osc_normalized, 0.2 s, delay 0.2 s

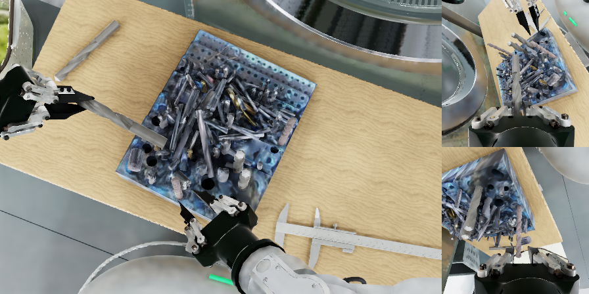R 277 107 437, 32 63 -71, -89 46 0, 23. L 342 275 508, 42 -54 -73, -72 29 -63, 16. Camera 202 34 1221, 20 7 -98, 34 -94 0

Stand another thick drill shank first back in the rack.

[0.063, -0.158, 0.062, 0.000, 0.000, 0.000, 0.50, -0.007, -0.002, 0.001, 0.192, -0.233, -0.326, 1.00]
